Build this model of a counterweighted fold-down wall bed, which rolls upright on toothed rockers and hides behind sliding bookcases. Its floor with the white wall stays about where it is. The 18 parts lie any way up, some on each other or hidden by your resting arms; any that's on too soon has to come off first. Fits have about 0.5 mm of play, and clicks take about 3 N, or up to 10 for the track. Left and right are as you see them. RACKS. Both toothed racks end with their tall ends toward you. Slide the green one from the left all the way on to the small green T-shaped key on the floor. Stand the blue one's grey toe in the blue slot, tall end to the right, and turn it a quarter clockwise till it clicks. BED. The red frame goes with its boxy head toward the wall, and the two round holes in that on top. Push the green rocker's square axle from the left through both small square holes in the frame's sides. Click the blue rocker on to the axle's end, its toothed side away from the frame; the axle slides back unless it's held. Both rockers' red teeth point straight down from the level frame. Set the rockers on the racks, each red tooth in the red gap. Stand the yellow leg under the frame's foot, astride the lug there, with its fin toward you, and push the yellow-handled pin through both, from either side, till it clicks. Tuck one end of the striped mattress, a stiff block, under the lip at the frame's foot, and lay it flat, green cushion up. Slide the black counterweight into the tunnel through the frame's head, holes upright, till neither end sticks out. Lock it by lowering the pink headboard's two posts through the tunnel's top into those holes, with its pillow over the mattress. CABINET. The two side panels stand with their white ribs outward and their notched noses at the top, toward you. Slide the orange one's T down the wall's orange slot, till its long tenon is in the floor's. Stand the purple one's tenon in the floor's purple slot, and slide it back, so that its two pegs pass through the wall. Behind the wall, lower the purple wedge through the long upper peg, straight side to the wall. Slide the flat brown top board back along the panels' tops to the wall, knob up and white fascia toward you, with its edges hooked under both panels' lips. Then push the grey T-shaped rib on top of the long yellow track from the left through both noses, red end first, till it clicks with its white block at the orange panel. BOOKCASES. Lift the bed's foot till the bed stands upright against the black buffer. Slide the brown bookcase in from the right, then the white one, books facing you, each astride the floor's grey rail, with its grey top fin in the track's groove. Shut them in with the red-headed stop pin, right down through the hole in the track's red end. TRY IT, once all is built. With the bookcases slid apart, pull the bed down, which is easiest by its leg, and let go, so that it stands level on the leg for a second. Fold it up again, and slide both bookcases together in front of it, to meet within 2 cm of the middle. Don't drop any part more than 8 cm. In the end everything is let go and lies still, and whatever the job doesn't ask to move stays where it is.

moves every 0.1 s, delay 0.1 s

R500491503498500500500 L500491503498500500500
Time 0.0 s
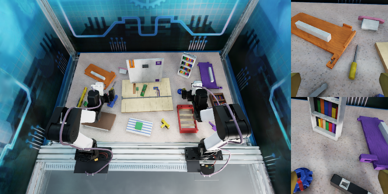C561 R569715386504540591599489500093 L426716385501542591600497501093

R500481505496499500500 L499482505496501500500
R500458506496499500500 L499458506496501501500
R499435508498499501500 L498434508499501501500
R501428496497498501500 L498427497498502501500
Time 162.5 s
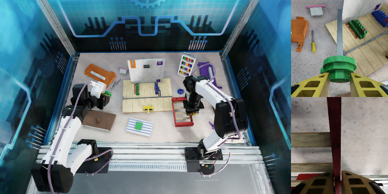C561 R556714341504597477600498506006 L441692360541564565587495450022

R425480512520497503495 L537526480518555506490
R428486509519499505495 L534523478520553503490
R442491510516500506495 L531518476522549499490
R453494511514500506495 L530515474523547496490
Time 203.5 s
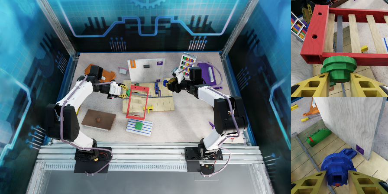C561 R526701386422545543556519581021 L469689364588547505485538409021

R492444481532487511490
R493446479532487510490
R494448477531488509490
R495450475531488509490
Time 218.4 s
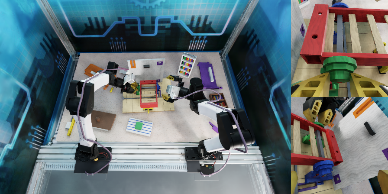C561 R521696376420529552521432570092 L481711384587549499503492400021

R513537509493508484500 L492505506502498502490
R511521509497506490500 L495503503
R509513509499505494500 L499501501
R507509509500504496500 L500501499
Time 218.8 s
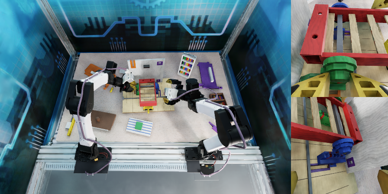C561 R523705376427544553515435575092 L479712387586551502506494400021

R506507509500504497500
R506507509500504497500
R505505508500503497500
R504502505
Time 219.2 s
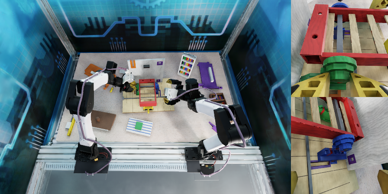C561 R524707377429546554515436575092 L479712387586551502505495400021

R502500503
hold
hold
hold
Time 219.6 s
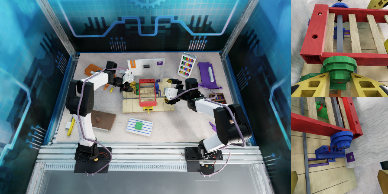C561 R525707378431547555515435574092 L479712387586551502505495400021

hold
L500504500
L499508501500499500490
L499508501
L499511499
L499513498
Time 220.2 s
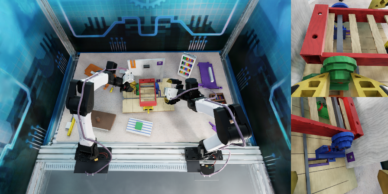C561 R525708378431547555515435574092 L479712388586551503505497400021

L499513497
L499512497
L499511497
L499510497
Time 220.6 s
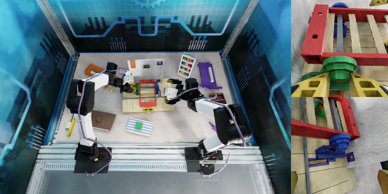C561 R525708378431547555515435574092 L479715388586551503505497400021

L499511496
L499510496497500501490
L499508496497500501490
L499507497
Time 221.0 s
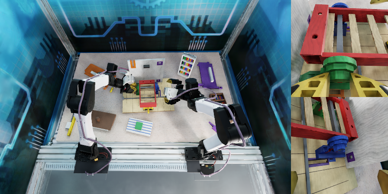C561 R525708378431547555515435574092 L479716388586551503505497400021

L499507497497499501490
L499507497497499501490
L499507497497499501490
L499507497
L499506497
L499506497
L499506497
L499504498
L499504498
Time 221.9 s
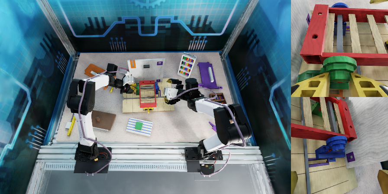C561 R525708378431547555515435574092 L479717387586550503505497400021

L498504498
L498503498
L498504498
L498503498
L498503498
L499503499
L499503499
L499503499
L499503498
L500503497
L500503497
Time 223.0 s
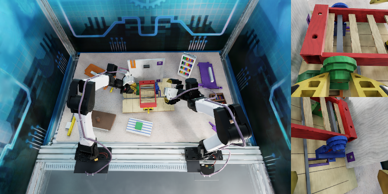C561 R525708378431547555515435574092 L479717387587550503505496400021

L499503497
L499503498
L499503498
L499503498
L499503498
L499503498
L499503498
L498503498
L498503498
L498503498
L499503498
L498503498
L499502499499500501490
L499501500
L500501499500500500514
L500501499500500500512
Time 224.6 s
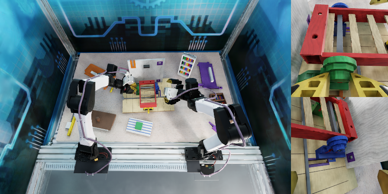C561 R525708378431547555515435574092 L479717387587549503506497400022

L500501499500500501510
L503491504502501498500
L505486507504502496500
L505485507504502495500
